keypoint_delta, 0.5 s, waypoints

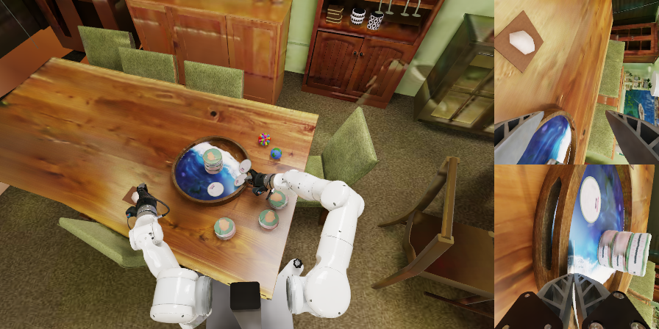R -28 1193 704, -69 60 41, -53 -80 28, 0. L -464 1062 576, -32 43 84, -15 -90 40, 68. Camera 1259, -2 83 56, 100 2 0

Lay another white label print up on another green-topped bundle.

R500482498498496500503503498 L500500500499496502501504498
